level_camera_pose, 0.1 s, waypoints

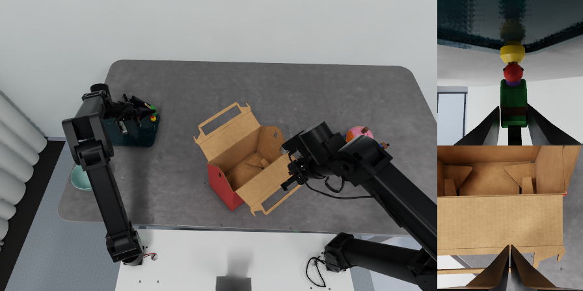R 198 659 327, -26 90 35, 81 0 59, 0. L -270 798 667, 78 47 41, -47 2 88, 23. Camera 872, -1 85 53, 100 1 0
R549665332474590535581500559000 L432699417578547541453502588023

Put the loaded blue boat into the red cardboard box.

R555665334479591537588501548002 L432695417578548541452501588011
